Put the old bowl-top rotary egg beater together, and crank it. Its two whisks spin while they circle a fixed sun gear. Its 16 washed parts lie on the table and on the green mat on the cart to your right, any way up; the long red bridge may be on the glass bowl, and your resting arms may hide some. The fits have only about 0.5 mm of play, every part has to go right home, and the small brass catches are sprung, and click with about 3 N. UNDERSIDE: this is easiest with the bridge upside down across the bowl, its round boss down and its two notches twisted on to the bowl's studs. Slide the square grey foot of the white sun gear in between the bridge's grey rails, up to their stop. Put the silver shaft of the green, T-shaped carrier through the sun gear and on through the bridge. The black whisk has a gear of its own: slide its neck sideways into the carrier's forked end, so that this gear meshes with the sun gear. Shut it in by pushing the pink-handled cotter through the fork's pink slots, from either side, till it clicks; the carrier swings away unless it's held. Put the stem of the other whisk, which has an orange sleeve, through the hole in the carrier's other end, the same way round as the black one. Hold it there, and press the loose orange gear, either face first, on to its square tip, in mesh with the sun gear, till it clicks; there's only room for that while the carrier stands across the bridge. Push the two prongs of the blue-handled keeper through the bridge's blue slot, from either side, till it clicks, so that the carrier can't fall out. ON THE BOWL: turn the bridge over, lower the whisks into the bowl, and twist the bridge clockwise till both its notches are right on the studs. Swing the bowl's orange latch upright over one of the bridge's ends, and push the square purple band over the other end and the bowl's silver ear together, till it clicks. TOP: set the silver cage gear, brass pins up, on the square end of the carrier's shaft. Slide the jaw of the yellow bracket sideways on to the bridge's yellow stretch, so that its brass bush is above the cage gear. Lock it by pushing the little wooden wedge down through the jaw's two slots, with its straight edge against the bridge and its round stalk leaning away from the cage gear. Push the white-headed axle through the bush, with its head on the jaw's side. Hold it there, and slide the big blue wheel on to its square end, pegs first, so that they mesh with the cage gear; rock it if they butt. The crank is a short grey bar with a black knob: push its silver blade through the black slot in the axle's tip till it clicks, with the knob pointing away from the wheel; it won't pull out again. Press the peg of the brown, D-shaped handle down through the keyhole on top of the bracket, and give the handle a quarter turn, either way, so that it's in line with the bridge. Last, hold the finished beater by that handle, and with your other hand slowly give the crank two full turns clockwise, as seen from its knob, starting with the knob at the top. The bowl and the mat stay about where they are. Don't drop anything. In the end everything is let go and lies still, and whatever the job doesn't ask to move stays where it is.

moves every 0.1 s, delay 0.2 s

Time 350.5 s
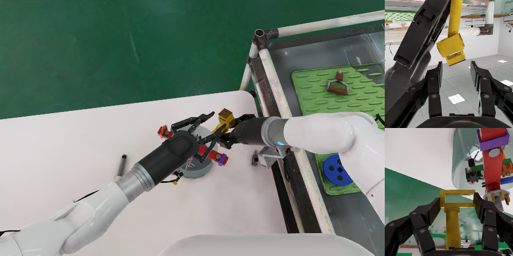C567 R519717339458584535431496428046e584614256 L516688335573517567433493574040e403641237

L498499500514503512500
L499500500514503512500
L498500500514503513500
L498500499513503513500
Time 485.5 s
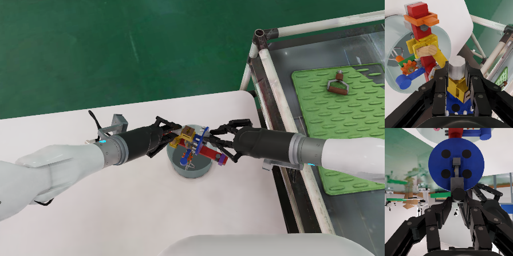C567 R508698328423553535458499409017e595631242 L488712338552569550531430564021e406600257

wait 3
R500502500
R500502500
R500502500
R500502500
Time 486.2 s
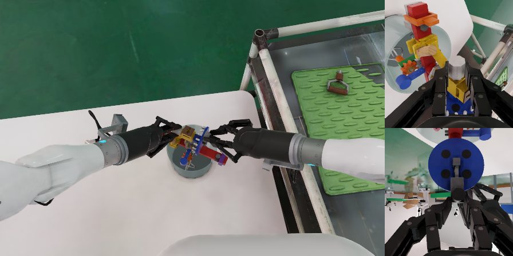C567 R509698328423554535458499409017e595631242 L488712338552569550531430564021e406600257

R500503500
R500503500
R500504500
R500505500
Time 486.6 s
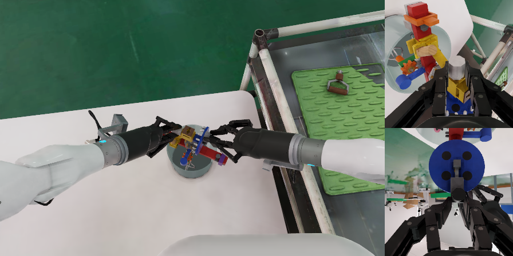C567 R509699328423554535458499409017e594631242 L488712338552569550531430564021e406600257

R500506500
R500507500
R500507500
R500507500
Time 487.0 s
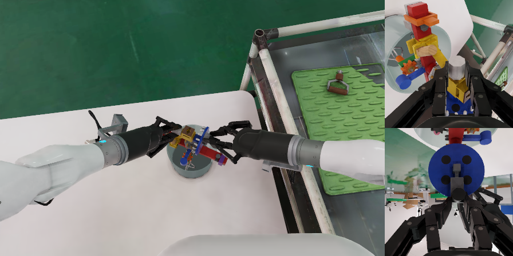C567 R509701328423554535458499409017e594632242 L488712338552569550531430564021e406600257

R500505500
R500504500
R500503500
R500503500
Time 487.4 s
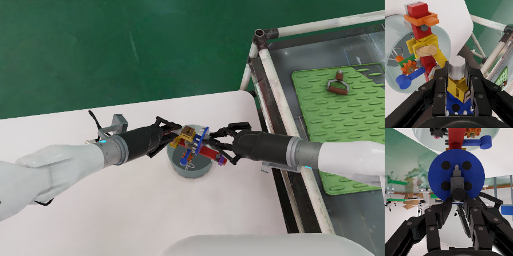C567 R509703328423554535458499409017e593633242 L488712338552569550531430564021e406600257

R500504500
R500505500
R500505500
R500500500
